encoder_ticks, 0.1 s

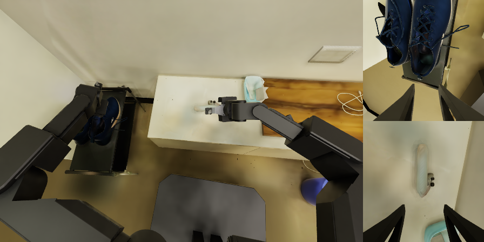R joints -71 17 80 -82 -38 34 59, 517 30 137, 41 30 -86, 86 17 48, 56. L joints 98 -71 -116 81 77 19 -85, 389 583 181, -15 37 -92, 10 -92 -39, 35. Camera 203 122 795, 32 11 -94, 16 -98 -6
1242,2245,2954,1119,1620,2439,2716,56,3168,1235,733,2970,2919,2267,1077,35

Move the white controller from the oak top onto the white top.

done
